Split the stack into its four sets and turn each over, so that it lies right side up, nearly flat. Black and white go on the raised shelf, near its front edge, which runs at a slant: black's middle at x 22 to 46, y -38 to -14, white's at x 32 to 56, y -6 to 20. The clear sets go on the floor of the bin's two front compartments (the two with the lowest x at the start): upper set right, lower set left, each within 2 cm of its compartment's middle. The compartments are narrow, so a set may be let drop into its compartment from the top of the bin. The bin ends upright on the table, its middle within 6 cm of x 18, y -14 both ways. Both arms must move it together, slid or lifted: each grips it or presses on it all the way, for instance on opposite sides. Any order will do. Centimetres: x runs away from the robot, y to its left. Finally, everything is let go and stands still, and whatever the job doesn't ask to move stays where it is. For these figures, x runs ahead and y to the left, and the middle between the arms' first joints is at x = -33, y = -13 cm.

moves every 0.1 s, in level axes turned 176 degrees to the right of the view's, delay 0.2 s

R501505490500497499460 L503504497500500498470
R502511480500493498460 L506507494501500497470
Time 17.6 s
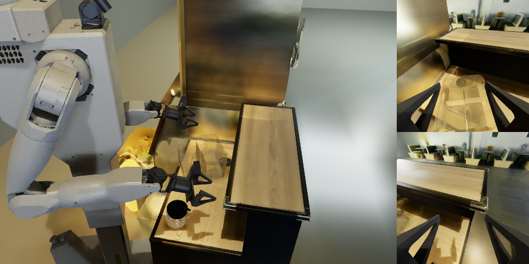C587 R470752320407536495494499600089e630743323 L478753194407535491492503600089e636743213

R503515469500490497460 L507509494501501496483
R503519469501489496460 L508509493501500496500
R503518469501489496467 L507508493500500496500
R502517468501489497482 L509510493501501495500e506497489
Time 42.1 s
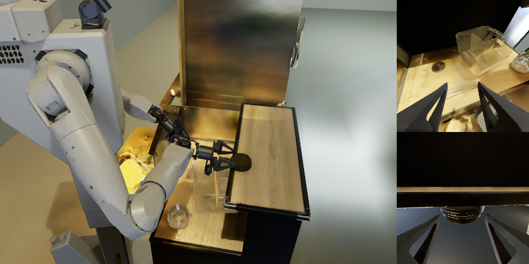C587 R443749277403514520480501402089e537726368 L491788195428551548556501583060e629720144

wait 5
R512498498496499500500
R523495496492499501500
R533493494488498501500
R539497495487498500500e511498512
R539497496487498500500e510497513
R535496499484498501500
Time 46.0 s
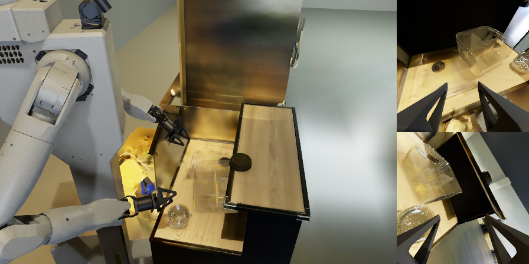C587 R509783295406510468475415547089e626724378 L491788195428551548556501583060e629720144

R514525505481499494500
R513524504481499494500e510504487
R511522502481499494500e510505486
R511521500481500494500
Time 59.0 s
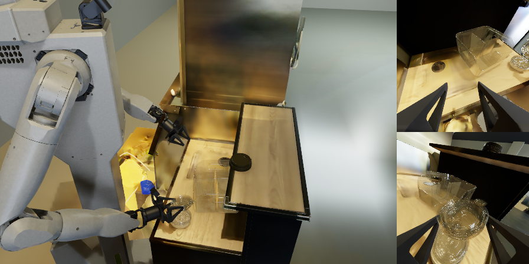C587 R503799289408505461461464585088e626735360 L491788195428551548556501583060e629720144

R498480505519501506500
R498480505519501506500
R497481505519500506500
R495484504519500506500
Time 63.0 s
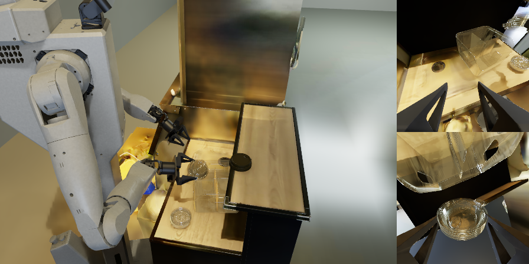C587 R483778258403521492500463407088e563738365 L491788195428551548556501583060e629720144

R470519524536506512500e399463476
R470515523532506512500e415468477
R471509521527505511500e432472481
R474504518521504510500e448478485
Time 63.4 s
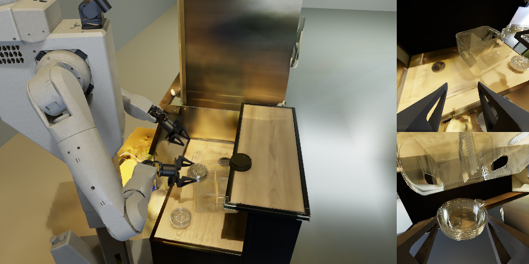C587 R483784258402520497498479402088e546735362 L491788195428551548556501583060e629720144

R477498513514502508500e465484490
R482495506507501505500e481490495
R489495502502501502500
R497498500
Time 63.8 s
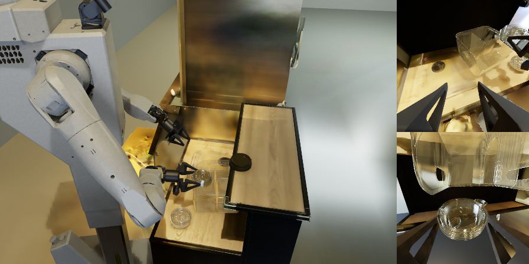C587 R478787263401513504496499400088e532729358 L491788195428551548556501583060e629720144

R501502500
R501502501
hold
hold
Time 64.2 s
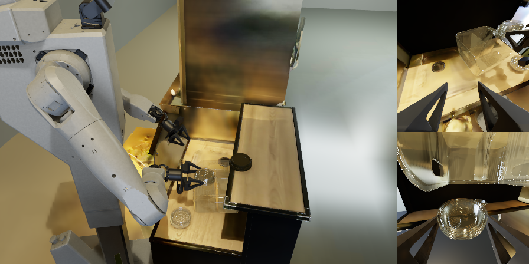C587 R475785263401511505495499400088e531728358 L491788195428551548556501583060e629720144

R500506500
R500509500
R500510500
R500506499
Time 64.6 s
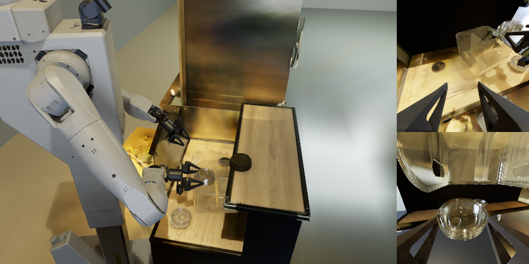C587 R475786263401511505495500400088e531728357 L491788195428551548556501583060e629720144

R500505499
R499506499
R499508499
R500508499
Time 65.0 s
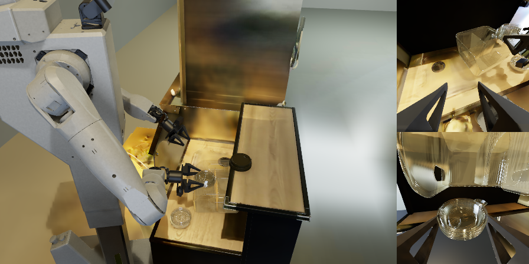C587 R475788263401511505495501400088e531729356 L491788195428551548556501583060e629720144

R500505499
R500503499
hold
hold
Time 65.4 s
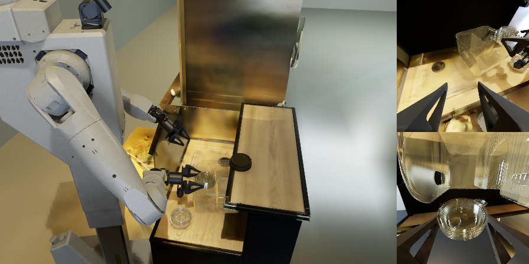C587 R475791263401511505495501400088e532730355 L491788195428551548556501583060e629720144

hold
hold
R500500500500499500514
hold
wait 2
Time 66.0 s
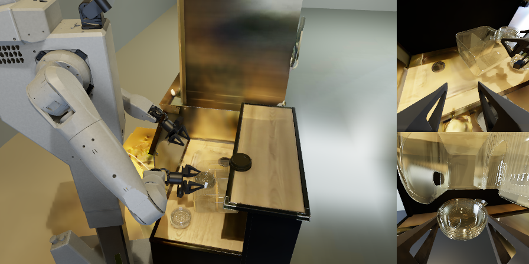C587 R475791262401511504496501400089e532730355 L491788195428551548556501583060e629720144

hold
hold
hold
hold
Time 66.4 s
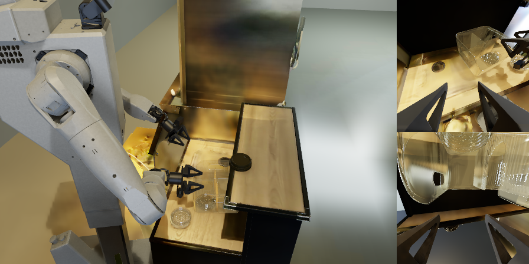C587 R475791262401511504496501400089e532730355 L491788195428551548556501583060e629720144

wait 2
R503496500496500499500
R506491501492500498500
R510486504486500497500e522504520
R511483509482501496500e532506527
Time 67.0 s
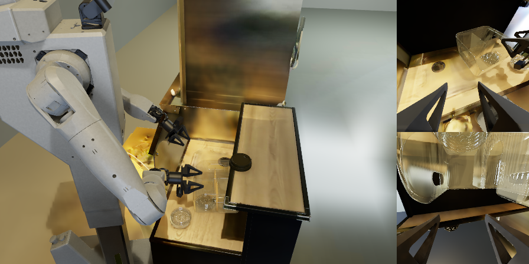C587 R476790262401512503496497400089e533730356 L491788195428551548556501583060e629720144

R515490517480501496500
R520497519481499496500
R515499521481499497500e535501529
R508495523481500499500e539501528
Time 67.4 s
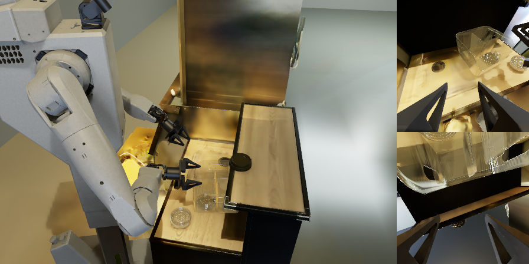C587 R479783264401515499497471404089e541731365 L491788195428551548556501583060e629720144

R509496525478500499500e542501528
R517502527479500497500
R518506528482500496500
R517503525479499497500e586509516
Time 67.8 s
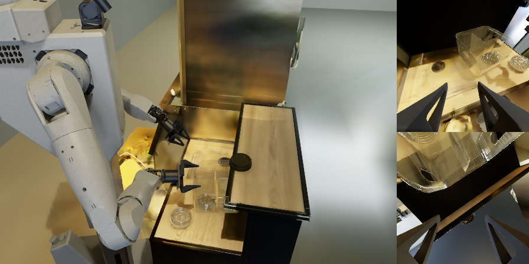C587 R480779270401514492499446416089e553731374 L491788195428551548556501583060e629720144

R517497525474498497500e592507513
R518498531470498497500e592501515
R521499536467499496500e589496517
R523500540464499495500e587492518
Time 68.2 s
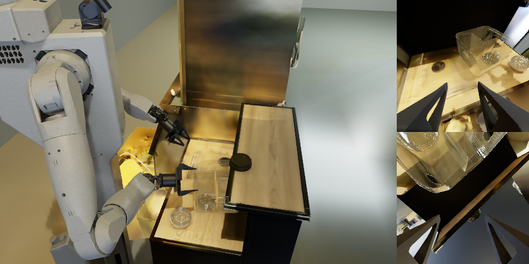C587 R483779274402515488499433426089e568732378 L491788195428551548556501583060e629720144

R524500540461500495500e587491513
R526501538460500495500e587491507
R528504535458501495500e588493499
R530508532457502494500e586494493
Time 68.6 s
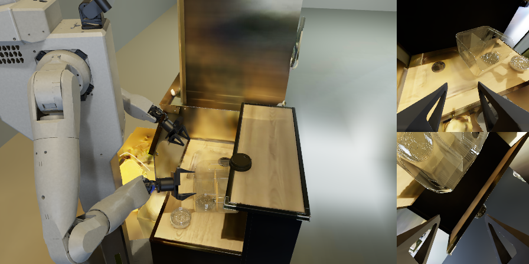C587 R485779279403516482497418442089e584733380 L491788195428551548556501583060e629720144

R532511529456503494500e583495488
R533512525456503494500e577495484
R534515522456504493500e569495484
R533517521458504492500e559494485
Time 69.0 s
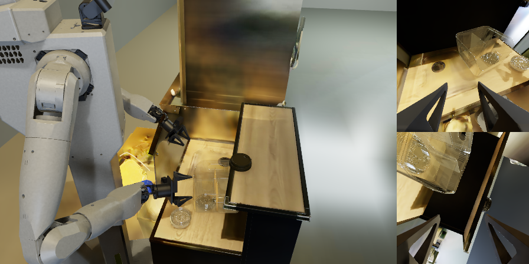C587 R490780283404515476494406467089e599732380 L491788195428551548556501583060e629720144

R532520519462504492500e549494487
R530520513468503492500e537494489
R526519505477500492500
R520514500480498494500
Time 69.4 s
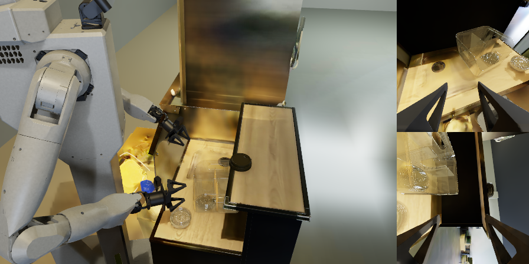C587 R498784290404510473487402513089e615731376 L491788195428551548556501583060e629720144

R514510503480499495500
R513512505481500494500
R514514503481500494500
R516515502481499493500
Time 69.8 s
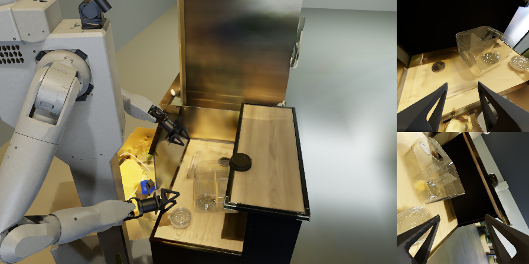C587 R505789291406509468478411541089e622729374 L491788195428551548556501583060e629720144

R514516501481499493500
R512517501481499493500e512502488
R509519501481499493500e511504486
R509521500481500492500
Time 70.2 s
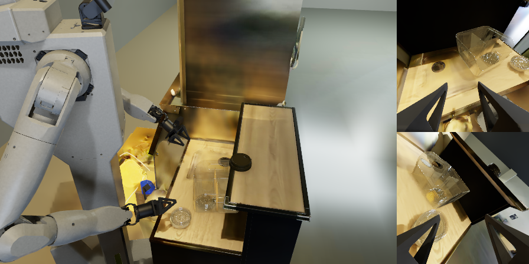C587 R509794293407508465470428562089e624729373 L491788195428551548556501583060e629720144

R509521498481500491500
R507521499481500492500
R506520498481499492500
R504521499482499492500
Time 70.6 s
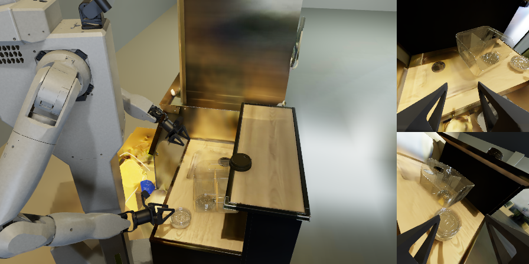C587 R512802294408509463463451579089e627730369 L491788195428551548556501583060e629720144

R501520499483500493500
R501519499484500494500
R501515498488500495500
R499511498492500497500
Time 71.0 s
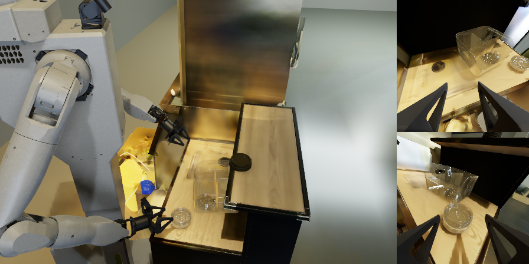C587 R515811294409510460458477588089e625732367 L491788195428551548556501583060e629720144

R498509499493500498500
R498509499494500498500
R498508499495500498500
R499507498495500498500
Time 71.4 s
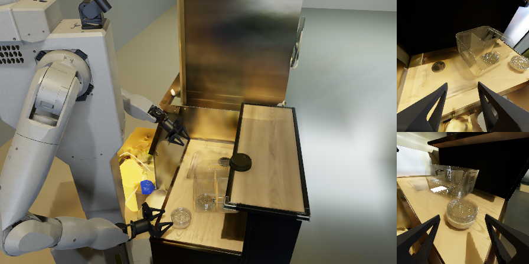C587 R515816294410510459458490590089e623734365 L491788195428551548556501583060e629720144

R499507498495500498500
R499506498495500498500
R499504499497500499500e502503492
R498501499e503502493
